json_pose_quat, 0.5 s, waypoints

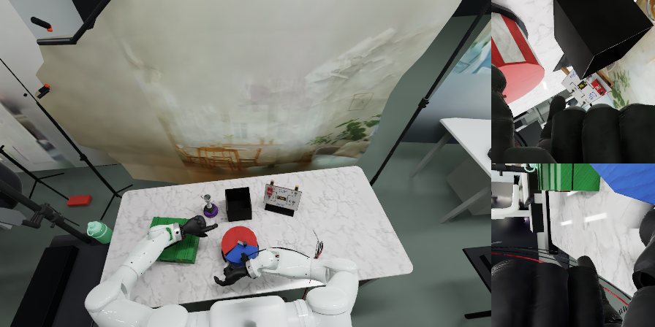R 263 116 94, 44 56 -70, 57 -78 -26, 62, tips -14 -100 206, -10 -178 205, -9 -122 125, 3 -126 100, 12 -120 79. L 450 162 174, 8 -48 -87, 48 -75 46, 62, tips -41 102 222, -32 174 205, -22 124 120, -8 125 110, 5 126 101. Camera -46 -7 1296, 62 -4 -78, -10 -99 -3
{"right": {"position": [0.263, 0.116, 0.094], "rotation": [0.230, -0.891, -0.241, -0.309], "gripper": 0.062, "thumb": [-0.014, -0.100, 0.206], "index": [-0.010, -0.178, 0.205], "middle": [-0.009, -0.122, 0.125], "ring": [0.003, -0.126, 0.100], "little": [0.012, -0.120, 0.079]}, "left": {"position": [0.450, 0.162, 0.174], "rotation": [0.252, 0.935, 0.250, -0.022], "gripper": 0.062, "thumb": [-0.041, 0.102, 0.222], "index": [-0.032, 0.174, 0.205], "middle": [-0.022, 0.124, 0.120], "ring": [-0.008, 0.125, 0.110], "little": [0.005, 0.126, 0.101]}}

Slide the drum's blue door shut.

{"right": {"position": [0.274, 0.128, 0.096], "rotation": [0.232, -0.898, -0.221, -0.302], "gripper": 0.065, "thumb": [-0.013, -0.101, 0.206]}, "left": {"rotation": [0.253, 0.934, 0.250, -0.022], "gripper": 0.064, "thumb": [-0.040, 0.103, 0.222], "index": [-0.031, 0.174, 0.205]}}
